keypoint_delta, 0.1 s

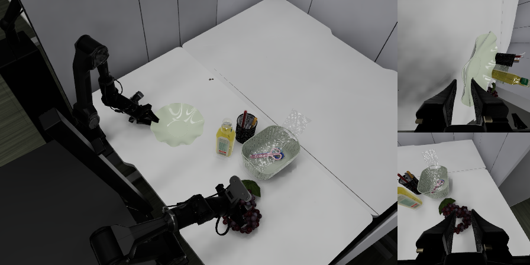R 143 1040 441, 66 65 38, 48 2 -87, 32. L -195 1220 890, 74 66 -9, 66 -75 -6, 30. Camera 1259, 0 83 56, 100 0 0

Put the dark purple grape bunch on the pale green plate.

R500500500498500505502500497 L501498501498501501505495500
